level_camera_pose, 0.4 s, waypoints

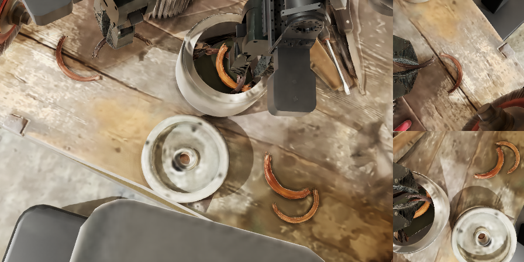R 208 726 237, 5 100 -7, -100 5 1, 15. L -1 756 291, -9 99 -7, -50 2 87, 8. Camera 840, 17 97 19, 99 -17 0
R552681309505600493400505501015 L500689323491599493450502587008

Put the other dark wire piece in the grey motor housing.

R557679295506599492402504482024 L512680321498600495440502580000
